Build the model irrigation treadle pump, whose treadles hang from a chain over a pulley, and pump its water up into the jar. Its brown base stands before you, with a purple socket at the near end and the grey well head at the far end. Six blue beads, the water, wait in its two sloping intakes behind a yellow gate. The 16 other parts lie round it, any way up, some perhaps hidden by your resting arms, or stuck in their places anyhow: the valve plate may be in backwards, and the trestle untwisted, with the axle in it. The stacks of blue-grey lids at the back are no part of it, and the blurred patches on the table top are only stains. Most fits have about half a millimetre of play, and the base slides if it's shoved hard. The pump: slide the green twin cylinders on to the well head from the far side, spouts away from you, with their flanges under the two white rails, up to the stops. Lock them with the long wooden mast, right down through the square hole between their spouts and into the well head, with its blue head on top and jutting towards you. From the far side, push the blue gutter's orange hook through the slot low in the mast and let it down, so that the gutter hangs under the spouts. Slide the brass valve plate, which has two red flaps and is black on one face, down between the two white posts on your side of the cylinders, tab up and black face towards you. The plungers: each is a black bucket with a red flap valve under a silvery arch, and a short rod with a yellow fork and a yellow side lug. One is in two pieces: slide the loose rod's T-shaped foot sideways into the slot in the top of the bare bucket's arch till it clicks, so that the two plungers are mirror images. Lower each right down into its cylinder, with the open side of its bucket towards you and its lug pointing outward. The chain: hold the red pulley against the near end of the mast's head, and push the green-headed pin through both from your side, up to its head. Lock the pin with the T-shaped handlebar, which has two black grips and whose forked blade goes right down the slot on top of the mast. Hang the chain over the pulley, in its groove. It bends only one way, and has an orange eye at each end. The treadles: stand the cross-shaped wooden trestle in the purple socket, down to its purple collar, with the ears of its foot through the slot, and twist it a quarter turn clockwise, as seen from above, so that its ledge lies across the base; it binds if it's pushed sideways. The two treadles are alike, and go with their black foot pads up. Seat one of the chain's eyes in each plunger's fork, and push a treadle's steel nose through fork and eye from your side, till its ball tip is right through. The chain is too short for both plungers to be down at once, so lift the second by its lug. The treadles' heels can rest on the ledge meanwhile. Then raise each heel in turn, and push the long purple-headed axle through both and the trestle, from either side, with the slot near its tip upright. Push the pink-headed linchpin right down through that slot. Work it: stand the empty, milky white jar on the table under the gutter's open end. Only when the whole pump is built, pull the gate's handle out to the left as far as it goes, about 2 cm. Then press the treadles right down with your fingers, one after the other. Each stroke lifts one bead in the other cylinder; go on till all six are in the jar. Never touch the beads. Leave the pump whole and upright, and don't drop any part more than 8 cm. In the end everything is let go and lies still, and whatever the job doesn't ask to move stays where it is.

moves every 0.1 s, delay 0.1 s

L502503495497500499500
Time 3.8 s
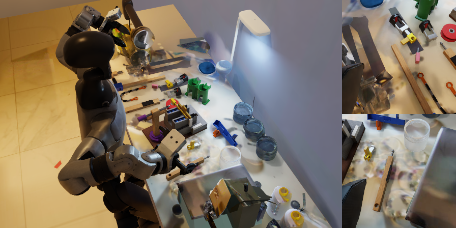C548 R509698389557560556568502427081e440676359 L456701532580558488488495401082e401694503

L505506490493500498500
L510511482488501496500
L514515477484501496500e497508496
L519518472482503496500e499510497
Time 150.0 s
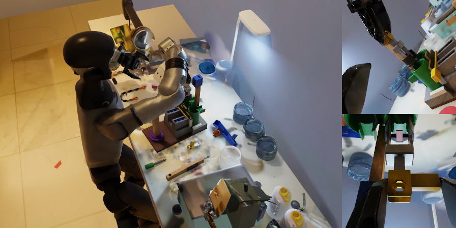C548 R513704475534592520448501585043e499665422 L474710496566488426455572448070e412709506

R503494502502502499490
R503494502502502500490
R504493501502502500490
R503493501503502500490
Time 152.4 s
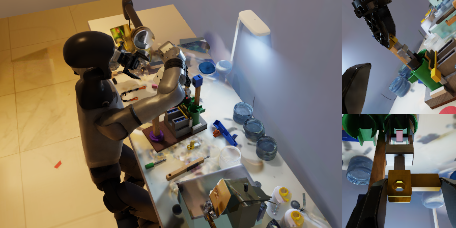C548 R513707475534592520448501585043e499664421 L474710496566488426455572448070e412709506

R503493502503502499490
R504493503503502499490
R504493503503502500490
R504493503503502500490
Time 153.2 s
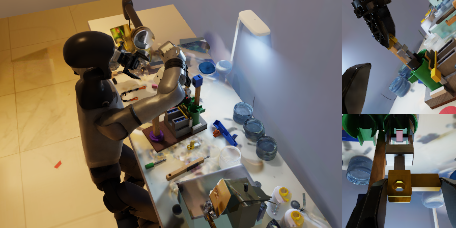C548 R513707475534592520448501585043e499664421 L474710496566488426455572448070e412709506

R503493503503502499490
R504493502502502499490
R504493502502502500490
R504493503503502500490
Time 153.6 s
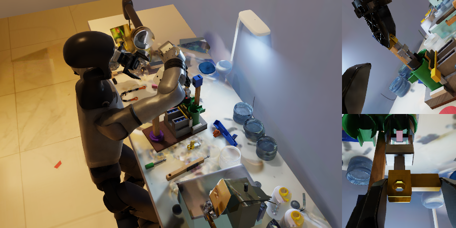C548 R512707475534592520448501585043e499664421 L474710496566488426455572448070e412709506

R503493503503502499490
R503493503503502499490
R503493502502502499490
R504493502502502499490
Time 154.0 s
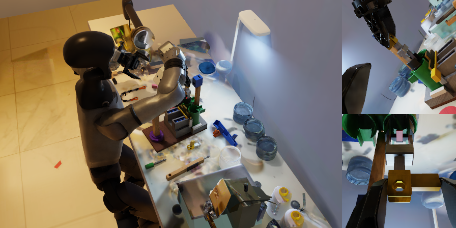C548 R512707475534592520448501585043e499664421 L474710496566488426455572448070e412709506

R504493502503502499490
R504496502503502499490
R504498503503502499490
R505500503503502499490
R505501502502502499490
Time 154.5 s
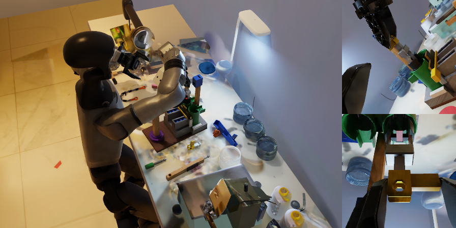C548 R512708475534592520448501585043e499664421 L474710496566488426455572448070e412709506

R504502502
R504502502502502499490e498496500
R504499503502502499490e497495500
R504496502502503500490
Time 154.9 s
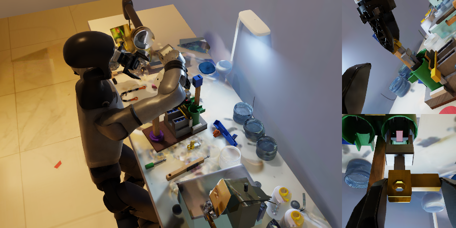C548 R513711475535592520447501585043e499665421 L474710496566488426455572448070e412709506

R504495502503503500490
R504493502503503500490
R504493502503502499490
R504493502503502499490
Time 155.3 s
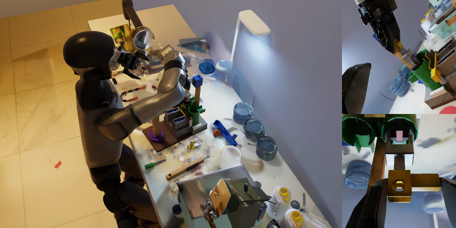C548 R513711475534592520448501585043e499664421 L474710496566488426455572448070e412709506

R504493502503502499490
R505493503502502499490
R505493502502502499490
R505493503503502499490
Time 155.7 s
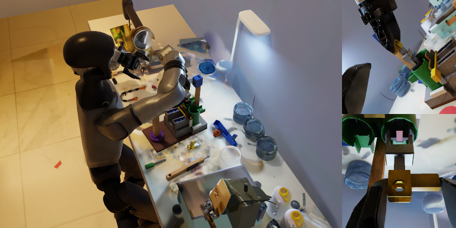C548 R512711475534592520448501585043e499664421 L474710496566488426455572448070e412709506

R504493502503502499490
R504493502503502499490
R504493502503503499490
R504493503503502499490
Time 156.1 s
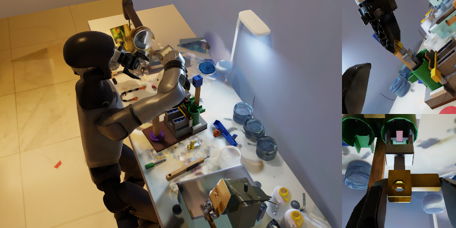C548 R512711475534592520448501585043e499664421 L474710496566488426455572448070e412709506

R504493503502502499490
R504493502502502499490
R504493502502502500490
R505493502503502499490
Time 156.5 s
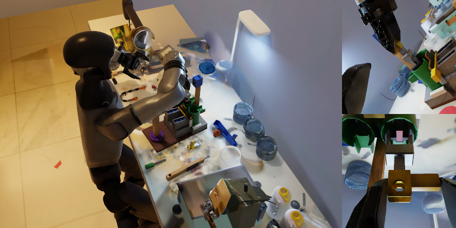C548 R512711475534592520448501585043e499664421 L474710496566488426455572448070e412709506

R505493503503502499490
R504493503503502499490
R504493503503502499490
R504493503503502499490
R504493502502502499490
R504493502502502499490
R504493503503502499490
R505495503503503500490
R506497502504503500490
R506500502503503500490
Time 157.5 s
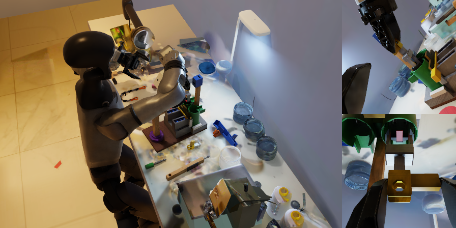C548 R513711475534592520448500585043e499664421 L474710496566488426455572448070e412709506

R505501502503503499490
R505500503502502499490
R505501503502502499490
R505501503503502499490
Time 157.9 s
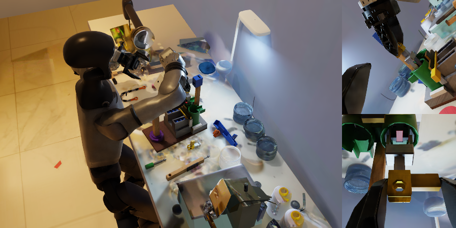C548 R513714475533592520449500586043e499665421 L474710496566488426455572448070e412709506

R505501503503502499490
R505501503503502498490
R505501503502502498490
R505500503502502499490
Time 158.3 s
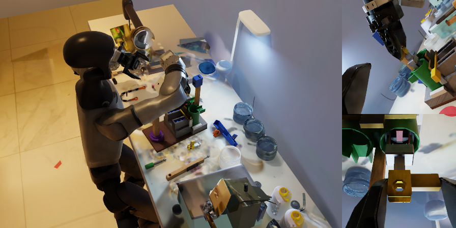C548 R513716475534592520449500586043e500667421 L474710496566488426455572448070e412709506

R505500503503502499490
R505501503503502499490
R505500503503502498490
R505500503502502498490
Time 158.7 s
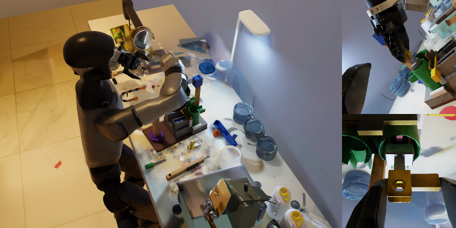C548 R513719475533592520449500586043e500668421 L474710496566488426455572448070e412709506

R505501503502502499490
R505501503502502499490
R505501503503502499490
R505501503503502498490
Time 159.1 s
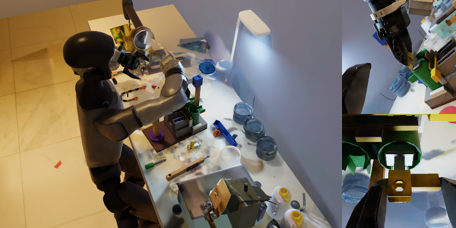C548 R513721475533592520449500586043e501669421 L474710496566488426455572448070e412709506

R505500503502502498490
R505500504502502498490
R505502504502502499490
R506501503503502499490
